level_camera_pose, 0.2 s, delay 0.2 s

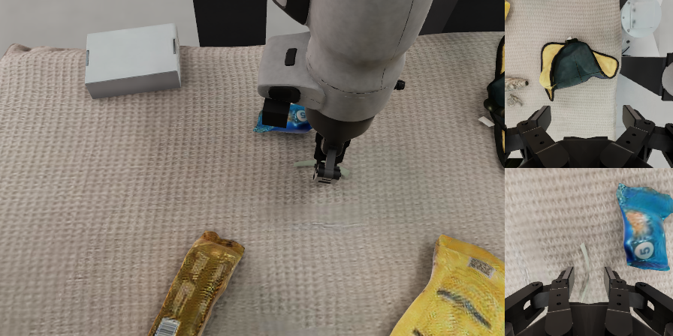R 94 524 279, 0 100 0, 18 0 98, 36. L 447 240 409, 0 100 -1, 0 1 100, 85. Camera 549, 0 89 45, 100 0 0
R524631320500600500518500598036 L612560352500600499500501600085

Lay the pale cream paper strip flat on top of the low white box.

R524631320500600500519500598000
